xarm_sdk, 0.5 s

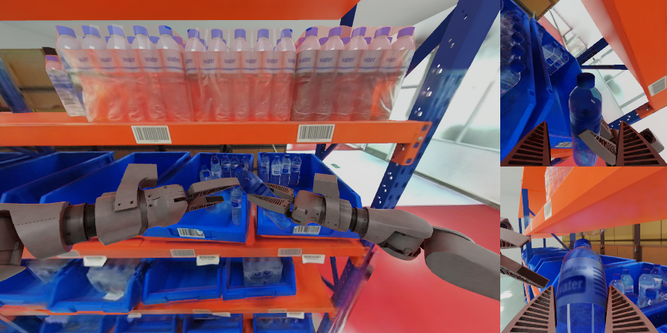R 423 2 311, 45 89 1, 89 -45 -4, 66. L 376 90 344, 62 -75 -21, -34 -51 79, 89. Base. Camera 52 24 565, 91 0 -41, 0 -100 0
right.set_servo_cartesian([422.8, 1.9, 311.5, -80.8, -87.6, -36.1])
right.set_gripper_position(471)
left.set_servo_cartesian([376.1, 89.6, 344.0, 105.0, -34.9, 31.0])
left.set_gripper_position(631)
base.move(0.0, 0.0, 0.0)

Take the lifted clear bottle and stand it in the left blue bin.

right.set_servo_cartesian([422.8, 2.0, 311.2, -81.4, -87.6, -35.5])
right.set_gripper_position(190)
left.set_servo_cartesian([372.4, 87.1, 346.2, 104.2, -34.0, 30.7])
left.set_gripper_position(648)
base.move(-0.2, 0.0, 0.0)
